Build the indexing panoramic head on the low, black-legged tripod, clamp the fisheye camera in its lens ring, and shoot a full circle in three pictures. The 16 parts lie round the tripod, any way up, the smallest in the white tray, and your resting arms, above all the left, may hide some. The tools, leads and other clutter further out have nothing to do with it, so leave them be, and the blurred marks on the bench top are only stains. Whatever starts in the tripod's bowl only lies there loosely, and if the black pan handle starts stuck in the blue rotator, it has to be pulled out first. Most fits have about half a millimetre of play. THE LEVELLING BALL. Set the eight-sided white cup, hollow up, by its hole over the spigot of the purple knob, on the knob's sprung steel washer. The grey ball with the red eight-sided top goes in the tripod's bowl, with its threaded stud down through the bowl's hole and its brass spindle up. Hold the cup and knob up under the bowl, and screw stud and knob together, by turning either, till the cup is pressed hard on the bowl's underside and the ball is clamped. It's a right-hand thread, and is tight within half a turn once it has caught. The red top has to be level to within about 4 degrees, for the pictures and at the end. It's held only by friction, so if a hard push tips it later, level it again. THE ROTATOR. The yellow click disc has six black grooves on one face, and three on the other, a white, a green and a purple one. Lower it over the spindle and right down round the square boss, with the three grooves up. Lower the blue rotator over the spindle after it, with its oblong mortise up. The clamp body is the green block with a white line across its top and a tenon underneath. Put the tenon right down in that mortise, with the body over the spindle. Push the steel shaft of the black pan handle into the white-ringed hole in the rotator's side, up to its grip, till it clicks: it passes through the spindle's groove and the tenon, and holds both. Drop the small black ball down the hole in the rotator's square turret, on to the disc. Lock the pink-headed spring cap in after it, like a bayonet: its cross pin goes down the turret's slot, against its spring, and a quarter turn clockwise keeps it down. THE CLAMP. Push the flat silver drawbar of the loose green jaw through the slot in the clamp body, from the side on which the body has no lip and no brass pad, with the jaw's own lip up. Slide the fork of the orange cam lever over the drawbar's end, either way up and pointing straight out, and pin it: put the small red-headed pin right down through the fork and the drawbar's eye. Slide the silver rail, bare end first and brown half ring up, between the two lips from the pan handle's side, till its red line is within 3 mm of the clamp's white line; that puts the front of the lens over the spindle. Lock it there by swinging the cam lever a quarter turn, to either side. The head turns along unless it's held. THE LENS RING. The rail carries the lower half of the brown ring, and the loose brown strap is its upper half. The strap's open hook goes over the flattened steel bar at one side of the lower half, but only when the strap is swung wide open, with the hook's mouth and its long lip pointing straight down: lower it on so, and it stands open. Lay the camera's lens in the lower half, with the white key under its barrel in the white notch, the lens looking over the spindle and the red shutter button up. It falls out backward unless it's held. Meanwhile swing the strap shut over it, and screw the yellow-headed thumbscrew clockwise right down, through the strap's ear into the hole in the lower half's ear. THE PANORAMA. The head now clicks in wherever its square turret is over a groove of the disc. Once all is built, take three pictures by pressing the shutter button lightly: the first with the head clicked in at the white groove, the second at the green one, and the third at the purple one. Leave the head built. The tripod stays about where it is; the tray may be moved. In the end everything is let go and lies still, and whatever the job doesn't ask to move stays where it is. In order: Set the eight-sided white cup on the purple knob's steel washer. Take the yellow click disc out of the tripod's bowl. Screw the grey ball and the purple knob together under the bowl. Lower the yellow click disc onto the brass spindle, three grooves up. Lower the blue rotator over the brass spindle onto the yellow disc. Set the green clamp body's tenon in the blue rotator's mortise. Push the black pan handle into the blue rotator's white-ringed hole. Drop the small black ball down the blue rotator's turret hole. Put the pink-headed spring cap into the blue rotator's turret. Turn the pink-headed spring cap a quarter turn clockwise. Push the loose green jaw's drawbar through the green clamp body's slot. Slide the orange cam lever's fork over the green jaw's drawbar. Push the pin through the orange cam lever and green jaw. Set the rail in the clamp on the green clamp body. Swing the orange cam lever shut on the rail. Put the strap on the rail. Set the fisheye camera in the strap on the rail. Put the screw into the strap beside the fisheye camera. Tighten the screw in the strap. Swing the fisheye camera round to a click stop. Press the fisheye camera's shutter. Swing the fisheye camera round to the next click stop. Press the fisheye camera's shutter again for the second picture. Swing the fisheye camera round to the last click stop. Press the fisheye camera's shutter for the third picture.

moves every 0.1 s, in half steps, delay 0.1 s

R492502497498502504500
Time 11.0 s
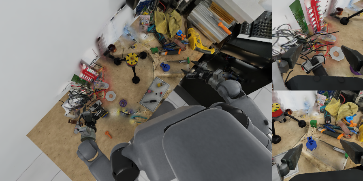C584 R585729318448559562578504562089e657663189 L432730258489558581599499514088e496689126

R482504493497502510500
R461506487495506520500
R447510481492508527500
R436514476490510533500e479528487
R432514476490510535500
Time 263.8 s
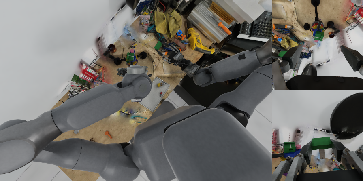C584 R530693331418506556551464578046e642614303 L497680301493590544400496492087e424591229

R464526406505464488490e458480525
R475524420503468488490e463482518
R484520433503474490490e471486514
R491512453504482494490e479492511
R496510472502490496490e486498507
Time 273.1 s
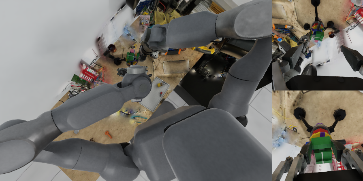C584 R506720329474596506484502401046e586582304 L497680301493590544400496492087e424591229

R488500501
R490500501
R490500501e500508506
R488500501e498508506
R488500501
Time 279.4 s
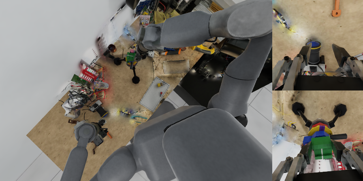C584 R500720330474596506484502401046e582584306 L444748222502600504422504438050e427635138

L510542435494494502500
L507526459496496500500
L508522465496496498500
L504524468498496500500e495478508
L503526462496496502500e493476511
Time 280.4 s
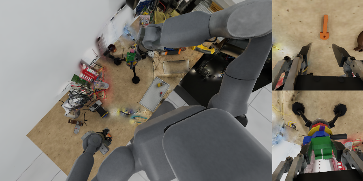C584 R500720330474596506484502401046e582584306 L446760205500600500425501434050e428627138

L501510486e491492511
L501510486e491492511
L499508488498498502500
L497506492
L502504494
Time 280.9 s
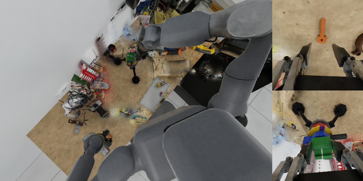C584 R500720330474596506484502401046e582584306 L446762203500600500426500432050e427625139

L502502496
hold
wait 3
L500508500
L500516500
L500522500498502502500
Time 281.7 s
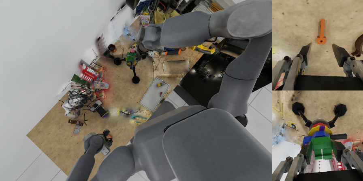C584 R500720330474596506484502401046e582584306 L446764202499600499426499432050e426626141

L500524500
L502520500
L500516498498500502500
L500514500
L500512498
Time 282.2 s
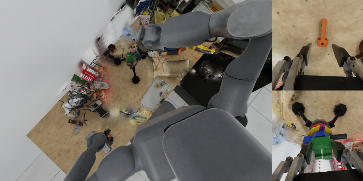C584 R500720330474596506484502401046e582584306 L447768203498600498426497433050e421629145

L498512498
L500512498
L500510500
L500506498
hold
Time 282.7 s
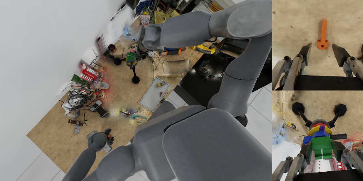C584 R500720330474596506484502401046e582584306 L447771203498600498426497433050e419631148

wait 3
L500502500
L500506500
L500508500
L500506500
L500506500
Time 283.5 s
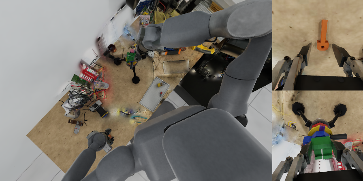C584 R500720330474596506484502401046e582584306 L446772202498600498426497433050e419631149

L500508500502502500500
L500506500
L502502496
L500500500
hold
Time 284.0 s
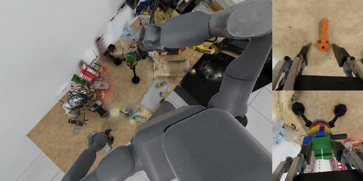C584 R500720330474596506484502401046e582584306 L446773203497600499425498434050e418631149

L500498500
L500496500
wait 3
L498496502
L498494502
L498496502
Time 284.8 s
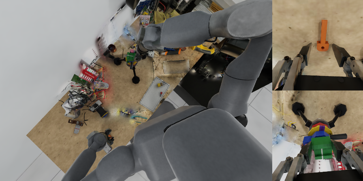C584 R500720330474596506484502401046e582584306 L446772202498600499425497434050e419631149

hold
hold
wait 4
L500500500500500500460
L500500500500500500460
L500500500500500500460
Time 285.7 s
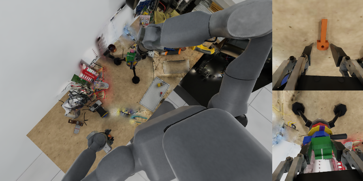C584 R500720330474596506484502401046e582584306 L446772203498600499425498434033e419631148

L500500500500500500475
L500500500500500500475
L500500500500500500475
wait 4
L500492500
L500482500
L505470508506504500490
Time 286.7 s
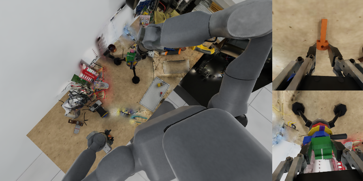C584 R500720330474596506484502401046e582584306 L446771202498600499425497434026e420630147

L507462514510508499490
L514464523516516497490
L520470529520522497490
L522474531522524497490
L524478532524524496490
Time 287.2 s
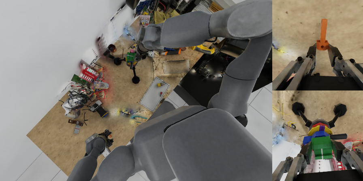C584 R500720330474596506484502401046e582584306 L448763208500599512417506444026e428624139

L522478533526526496490e518462493
L524480530526526494490e514462499
L522480529524526494490
L516482531522526497490
L514482535520528499490
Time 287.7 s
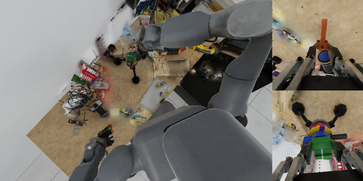C584 R500720330474596506484502401046e582584306 L455757218509594534407520469026e433616137

L517480539520530499490
L517480541518532499490
L515482541518532499490e481498519
L515480545518534501490e477500522
L517482541516534501490
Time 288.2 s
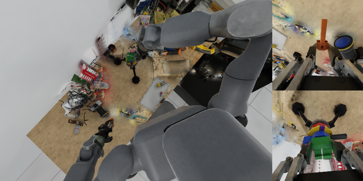C584 R500720330474596506484502401046e582584306 L459751229521586545403524500026e431616138

L517480545518534499490
L515480547518534499490
L510480553514534503490
L510480559512534505490
L512478563512536505490
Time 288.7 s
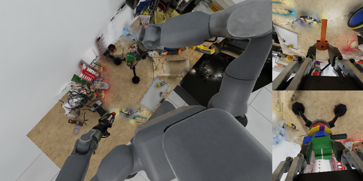C584 R500720330474596506484502401046e582584306 L464746241536580548408522532026e426620143

L512480563511536507490
L510480565511536507490e461534543
L510478565511536507490e461536547
L510480561509536507490
L510480563509536507490
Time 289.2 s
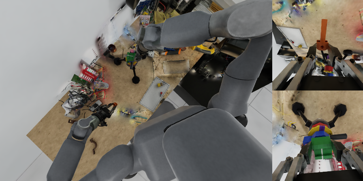C584 R500720330474596506484502401046e582584306 L468741258547578540424512564026e416631154

L507478572509534511490
L505480574507534514490
L505484550505520508490
L501486552503518510490
L504486558501526514490
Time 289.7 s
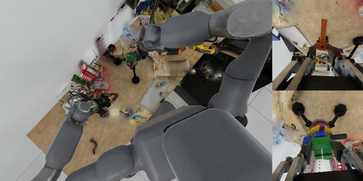C584 R500720330474596506484502401046e582584306 L470737271549581532440504580026e409641166

L506482556503522510490
L502486554503520510490
L502486562501526514490
L506484554503520510490
L502484554503518512490
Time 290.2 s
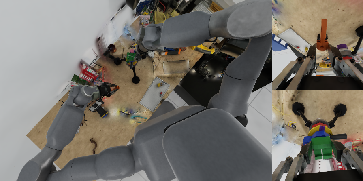C584 R500720330474596506484502401046e582584306 L472732286546586523460497592026e405650186

L502488560499524516490
L508486554501520510490
L500488554501518512490
L498490558497522518490
L508486556499518514490e506466592
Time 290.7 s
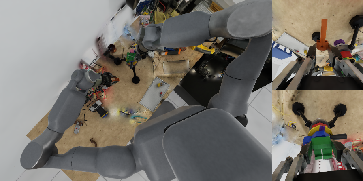C584 R500720330474596506484502401046e582584306 L473730297540591515477494597026e404652204

L500488556499514516490e510450590
L494492561497518522490
L502488556497518520490
L500490558497516520490
L498488564497516522490e538436596
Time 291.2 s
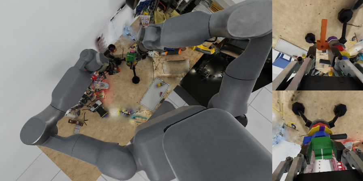C584 R500720330474596506484502401046e582584306 L474726313525596508494493600026e409642230

L502488558499514518490e538430582
L490488555499514520490
L493492551497514518490
L501490548497512516490
L494494536497508512490e541444545
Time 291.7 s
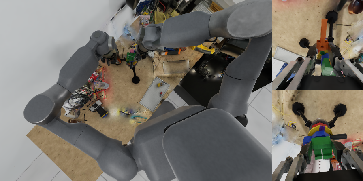C584 R500720330474596506484502401046e582584306 L476723326513599504507495600026e418632247

L498498528499508510490e541438537
L492496525501506512490
L499498518499504508490
L503498514498504506490e530464522
L501500512498504506490e531456520
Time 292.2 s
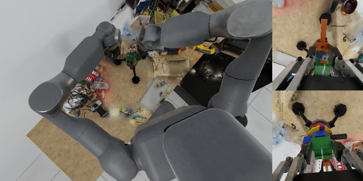C584 R500720330474596506484502401046e582584306 L478722332506600503513497599026e427622255

L495498512500504506490
L494500506
L500500504498502502490e525466510
L506500504e533458514
L498498506500502506490
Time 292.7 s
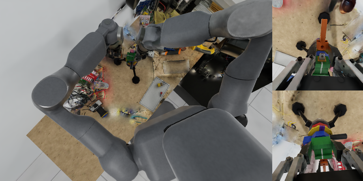C584 R500720330474596506484502401046e582584306 L479721334504600502516497599026e432615258

L494502502
L498504500
L498502500
L496502500
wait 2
L502502500
L506500500
L510500497502500502490
